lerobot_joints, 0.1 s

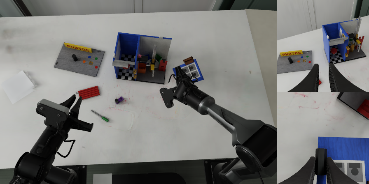R joints 37 97 -60 -36 50 -50, 339 -169 118, 45 -23 -86, 86 36 35, 15. L joints -23 31 -35 1 30 -1, 220 215 311, 87 -30 -38, -35 -93 -7, 13. Camera 4 38 957, 35 -2 -94, -3 -100 1
{"right_j1.pos": 36.9, "right_j2.pos": 97.1, "right_j3.pos": -60.3, "right_j4.pos": -36.3, "right_j5.pos": 49.7, "right_j6.pos": -50.1, "right_grip.pos": 16, "left_j1.pos": -23.0, "left_j2.pos": 31.4, "left_j3.pos": -34.6, "left_j4.pos": 1.4, "left_j5.pos": 29.6, "left_j6.pos": -1.2, "left_grip.pos": 13}

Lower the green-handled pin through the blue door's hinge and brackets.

{"right_j1.pos": 42.6, "right_j2.pos": 93.1, "right_j3.pos": -56.1, "right_j4.pos": -47.7, "right_j5.pos": 52.1, "right_j6.pos": -46.6, "right_grip.pos": 0, "left_j1.pos": -23.0, "left_j2.pos": 31.4, "left_j3.pos": -34.6, "left_j4.pos": 1.4, "left_j5.pos": 29.6, "left_j6.pos": -1.2, "left_grip.pos": 12}
